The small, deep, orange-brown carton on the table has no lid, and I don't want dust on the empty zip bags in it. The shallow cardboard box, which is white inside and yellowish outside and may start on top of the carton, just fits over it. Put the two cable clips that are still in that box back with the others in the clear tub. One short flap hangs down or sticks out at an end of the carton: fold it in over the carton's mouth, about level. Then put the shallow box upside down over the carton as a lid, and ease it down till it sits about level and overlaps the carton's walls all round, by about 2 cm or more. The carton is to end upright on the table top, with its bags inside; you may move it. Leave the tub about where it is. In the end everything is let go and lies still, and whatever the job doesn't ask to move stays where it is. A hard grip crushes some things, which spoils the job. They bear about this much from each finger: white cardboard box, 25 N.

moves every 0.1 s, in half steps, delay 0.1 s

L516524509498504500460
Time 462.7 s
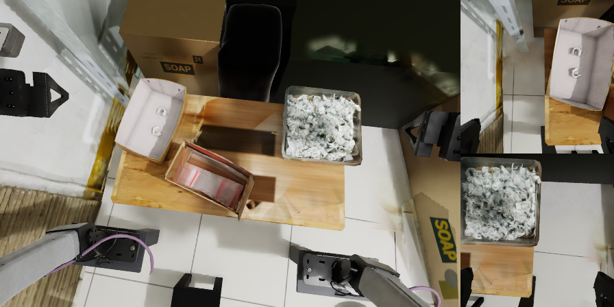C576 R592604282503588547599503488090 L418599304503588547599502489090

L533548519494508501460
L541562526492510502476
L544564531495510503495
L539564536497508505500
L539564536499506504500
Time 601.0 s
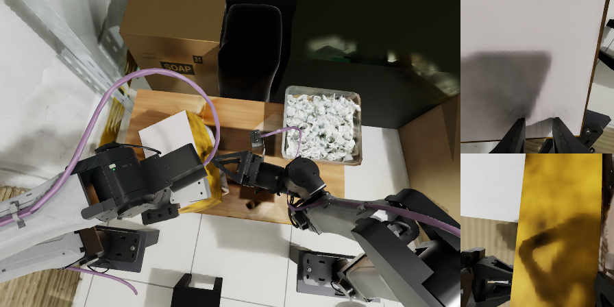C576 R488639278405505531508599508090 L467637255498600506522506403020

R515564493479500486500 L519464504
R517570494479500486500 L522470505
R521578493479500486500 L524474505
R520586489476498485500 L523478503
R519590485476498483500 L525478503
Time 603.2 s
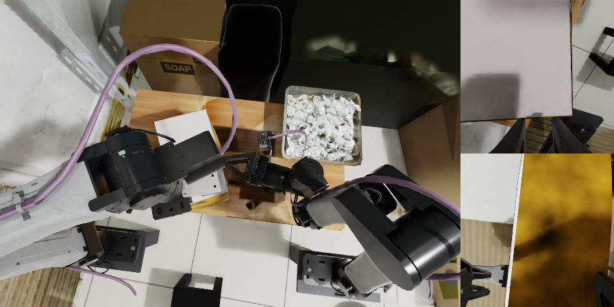C576 R494649278406508532511599505090 L474629257500600506522506403020

R503532493486498493500
R503524495490500494500
R503522497491500496500
R503520497491500496500
R503520497491500496500
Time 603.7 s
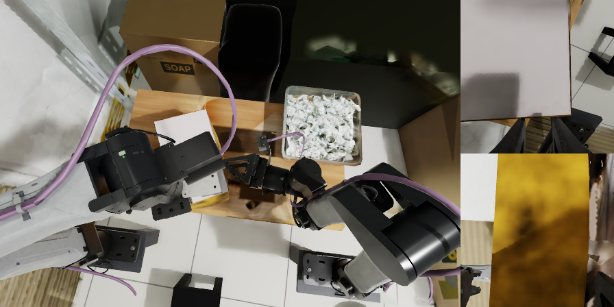C576 R494651278406511531512599503090 L474629257499600506522506403020

R503516497493500495500
R504516499493500495500
R504516499493500495500
R504516499491500496500
R502516500491502496500
R502516500491502496500
R502514500493502495500
R502514498493502495500
R502514500493502495500
R502514500493502497500
R502514500493502495500 L494500520500500500512
R502514500493502497500 L490502539498500498512
R502514500493502497500 L485504554497502497520
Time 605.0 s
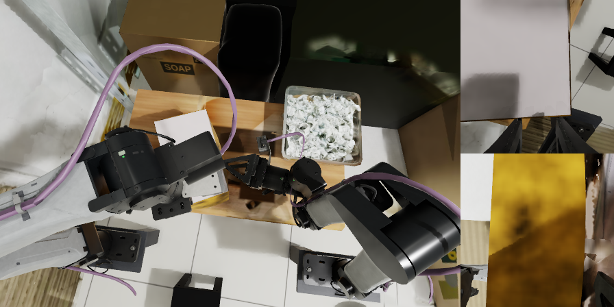C576 R494651278405511531512599503090 L474629258500600505523505403031

R502514500493502497500 L481506562497504497513
R502514500493502497500 L483506561499506494520
R502514500493502497500 L489506560498508492514
R502512500493502497500 L495504542501508494507
R502508500493500497500 L500506537501510494500
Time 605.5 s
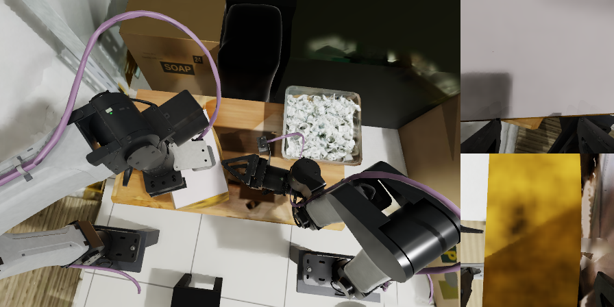C576 R494652277406512531513599502090 L470630270501600503526503403058

R502506500 L499508533501510496500
R502506500 L500506529501506496500
R496502501 L498508529501504496500
R492502502 L500508527501504496500
R490500502 L498508529
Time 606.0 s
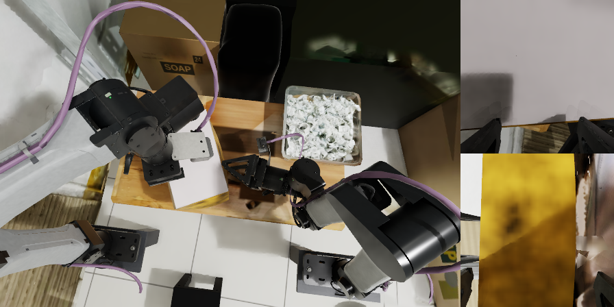C576 R494653277406513531514599500090 L469631274502600502523502403058

R491500504 L501506522
R489498505 L500506520
R487498505 L501506522503504497500
R483498506 L499508525
R483498508 L498508527
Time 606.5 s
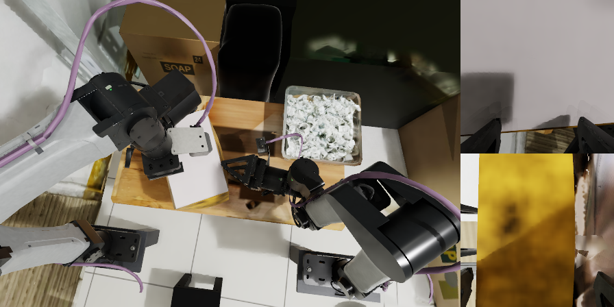C576 R494653277406513530514599500090 L468632276502600502523502403058

R487498507 L498506521
R491500506 L500502516
R493502506 L501500512
R493502506 L501500512
R493500504 L500502510
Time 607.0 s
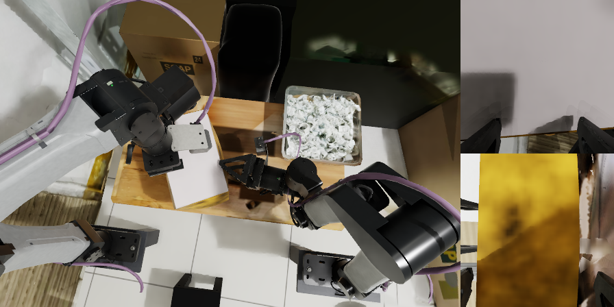C576 R493653278406513531514599500090 L468633278502600503522502403058

R493500504 L500502510
R493500504 L498502511
R493500504 L498502511
R493500504 L498502511
R495500503 L498502511
R497500503 L498502511
L500502508
L501502504
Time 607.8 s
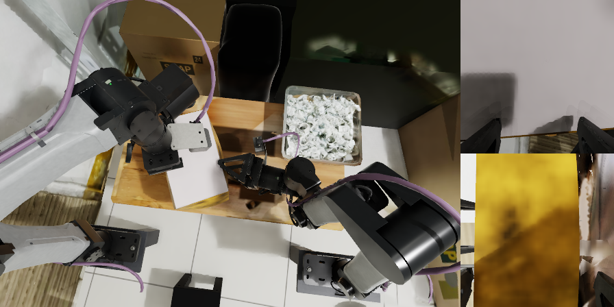C576 R492653278406514531514599499090 L468633279503600503522502402058

hold
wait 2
L494504499
L487508497
R500496502 L485514497
R500492502 L487520495
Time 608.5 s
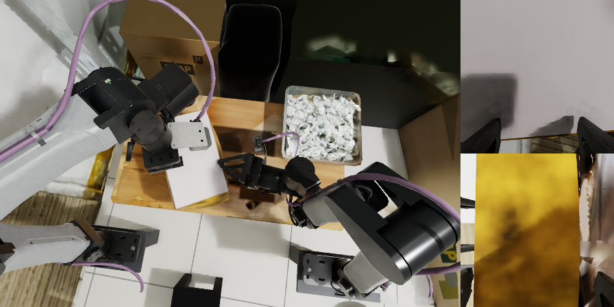C576 R492653278406514531514599499090 L468634279503600503522503402058

R500488500 L490518494
R500482500 L493518495
R500478500 L493524495
R500476502 L492530493
R500474502 L492536493
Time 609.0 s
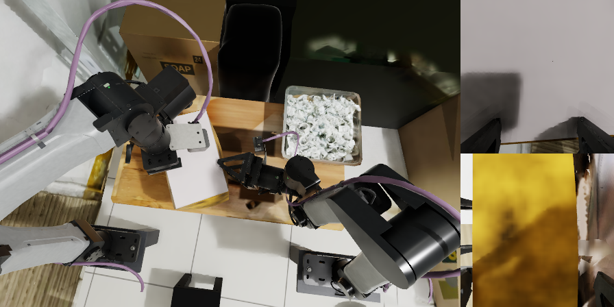C576 R492653278406515530515599497090 L467635279505600505522504402058

R500474502 L492540492
R500476502 L492540492495500505500
R500476502 L492540492493500506500
R500476502 L492540492493500506500
R500472502505500503500 L492540492491500506500
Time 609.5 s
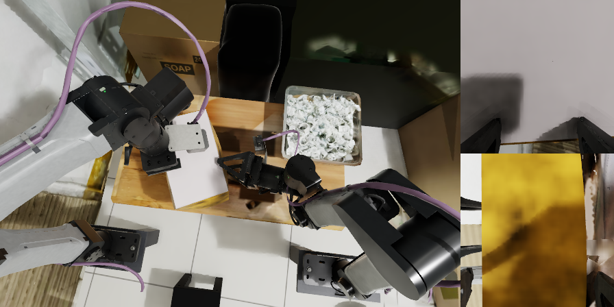C576 R492652278406515530515599497090 L467635279506600506522505402058

R500470502507500503500 L492540492491500506500
R500474502505500503500 L492540492491500506500
R500480502 L492540492492500508500
R500482502 L492540492492500508500
R500480502505500503500 L492540492492500508500
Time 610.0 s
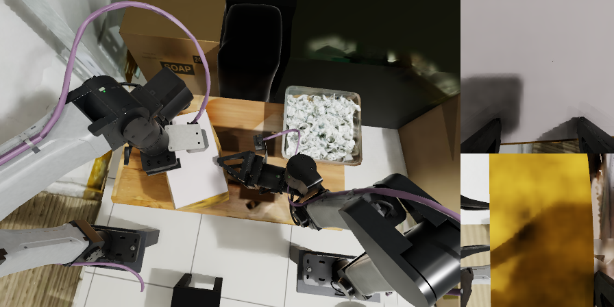C576 R492650278406515530515599497090 L467635279506600506522505402058

R500480502507500503500 L492540492492500508500
R500480502507500503500 L492540492492500508500
R500480502507500503500 L492540492492500508500
R500480502507500503500 L492540492492500508500
R500478502507500505500 L492540492492500508500
R500478502507500505500 L492540492492500508500
R500478502507500505500 L492540492492500508500
R500478502507500505500 L492540492492500508500
R500478502507500505500 L492540492492500508500
R500478502507500505500 L492540492492500508500
R500480502507500505500 L492540492492500508500
R500482502507500503500 L492540492492500508500
